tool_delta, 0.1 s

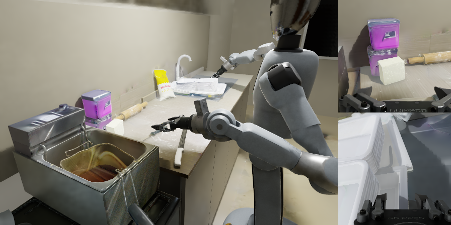R 331 482 1870, -69 72 10, 39 25 89, 48. L -39 392 857, -73 27 62, 65 3 76, 102. Camera 685, 0 37 93, 100 0 0

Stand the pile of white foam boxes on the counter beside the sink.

R497503523499500500499
